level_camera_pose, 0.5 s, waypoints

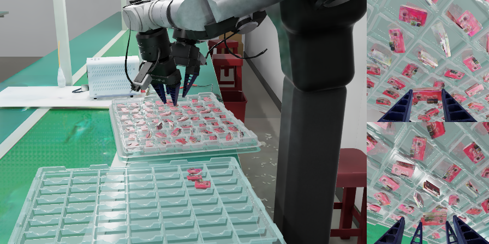R -21 356 1347, -16 97 -20, 79 0 -61, 58. L -42 374 1309, 17 97 19, -79 2 61, 36. Camera 464, 0 32 95, 100 0 0
R495589587484597480579500439058 L489594577517597519421502561036

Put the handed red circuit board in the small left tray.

R496588588484597480579500439058 L489593577517597519421502561028
